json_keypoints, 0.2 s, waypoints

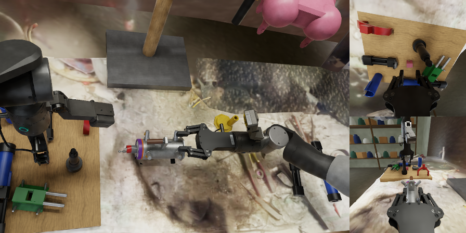R 394 -36 90, 1 100 0, 100 -1 1, 31. L 377 277 89, 0 0 -100, -99 -15 0, 33. Camera 154 193 707, 43 -30 -85, -11 -95 28
{"right": {"points": [393.4, -156.3, 90.5, 368.8, -36.0, 90.2, 420.0, -36.5, 90.7]}, "left": {"points": [377.6, 277.1, 209.5, 351.2, 272.7, 89.6, 403.2, 280.8, 89.4]}}

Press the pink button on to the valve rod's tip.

{"right": {"points": [393.4, -143.0, 91.2, 368.2, -22.8, 90.7, 420.3, -23.1, 91.2]}, "left": {"points": [377.5, 277.2, 209.1, 350.6, 272.7, 89.3, 403.0, 280.9, 89.0]}}
